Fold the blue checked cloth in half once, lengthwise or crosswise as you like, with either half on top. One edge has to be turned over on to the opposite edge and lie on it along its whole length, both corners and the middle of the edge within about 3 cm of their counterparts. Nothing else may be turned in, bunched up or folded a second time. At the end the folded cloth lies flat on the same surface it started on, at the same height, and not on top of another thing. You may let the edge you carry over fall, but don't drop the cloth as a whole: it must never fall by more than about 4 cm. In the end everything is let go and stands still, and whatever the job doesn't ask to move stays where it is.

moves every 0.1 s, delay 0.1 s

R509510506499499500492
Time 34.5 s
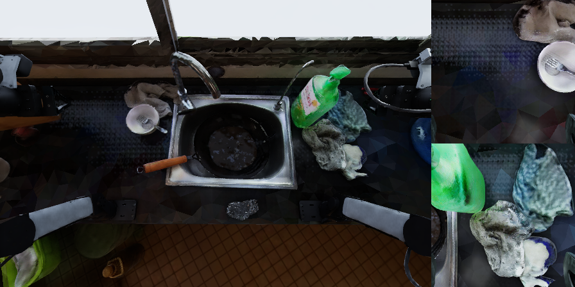C572 R612614318498590544600503499098 L392608318499589546600500503098

R519520511499499501492
R524527516498498501500
R526530519498496502492
R524529522500494502492
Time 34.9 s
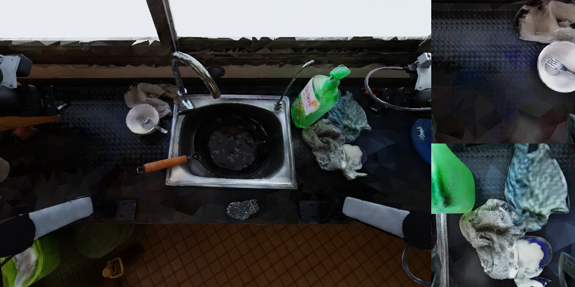C572 R618620320499592540600503497089 L392608318499589546600500503098

R522527521501493502495
R523527522501493503491
R523527523502493503492
R523527521501493503500
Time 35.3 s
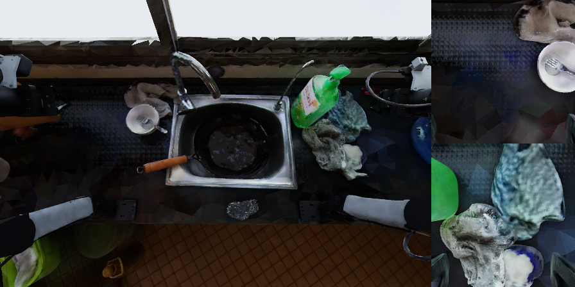C572 R627630325497593537600504499077 L392608318499589546600500503098

R522528520501493503492
R523528521501493503492
R522528520501494503500
R523529520501494503492
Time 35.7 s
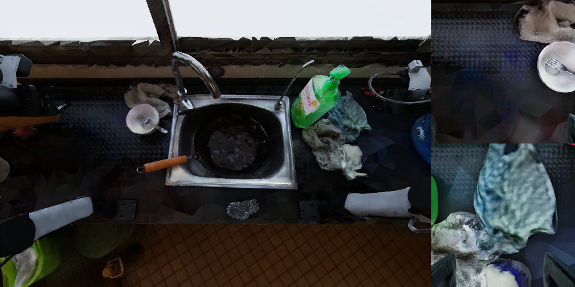C572 R636639331494593536600506501067 L392608318499589546600500503098

R524529520501494503492
R523526519501494503495
R525525521501494503492
R525520523503494502492
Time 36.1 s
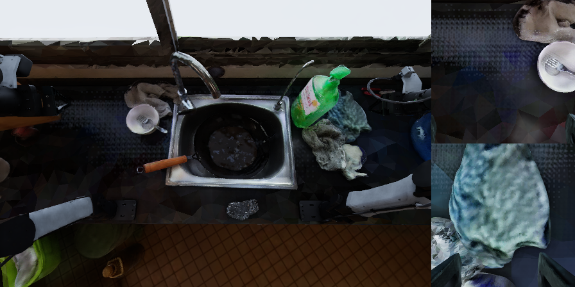C572 R644651335491595531600509504058 L392608318499589546600500503098

R525517523504495502500
R517510517504496502500
R514507515503496502492
R512505514503496502492
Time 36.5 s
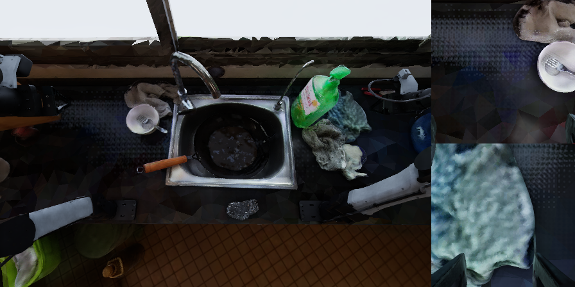C572 R651659340489595530599509506050 L392608318499589546600500503098

R512506514503496502495
R511508511502497503500
R508506509502497503500
R507503508502497503500
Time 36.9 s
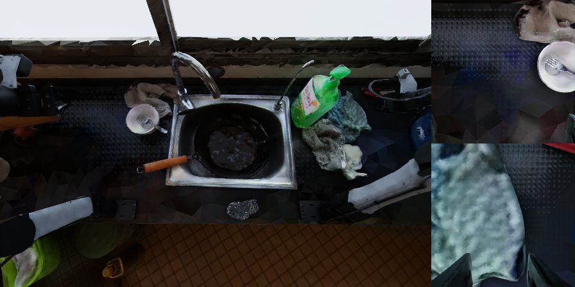C572 R655662342489595530599509507044 L392608318499589546600500503098

R506502508502497502500
R506502507502498503500
R506504507502498503500
R505503506502498503500
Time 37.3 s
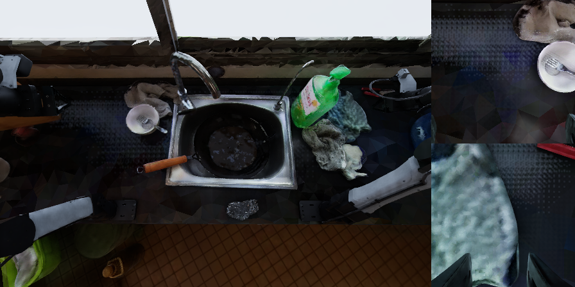C572 R657664344489595530599509508044 L392608318499589546600500503098

R503501505502498503500
R501499505502498503500
R501497505502498503500
R501498504502498503500
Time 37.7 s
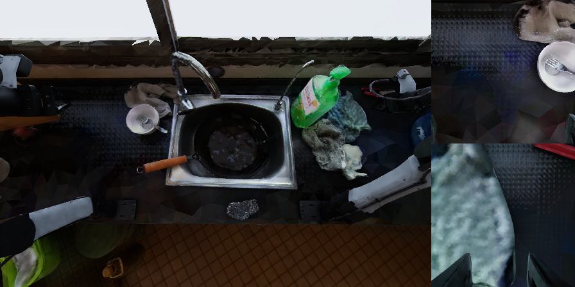C572 R658665344489595530599509509044 L392608318499589546600500503098

R500499503502498503500
R499499502502498503500
R499499502502499503500
R499499502501499503500
R498499501501499504500
R498499501501499504500
R498499501501499504500
R498499501501499504500
R498499501501499504500
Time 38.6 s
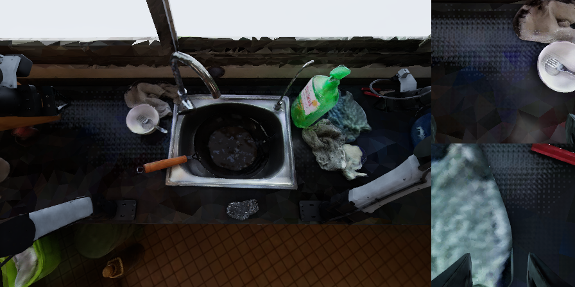C572 R658665345489595530599509509044 L392608318499589546600500503098

R499500501501499503500
hold
hold
R497514500500498500500
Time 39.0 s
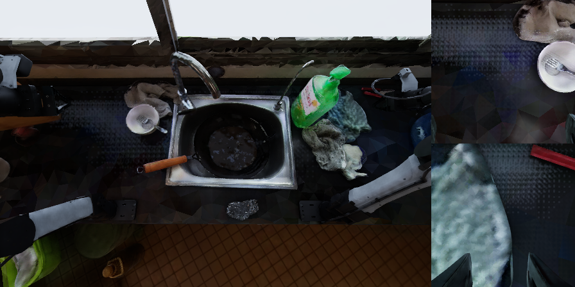C572 R658664346487594532599510509044 L392608318499589546600500503098

R496526501
R494529499499498499500
R494532499
R495528501
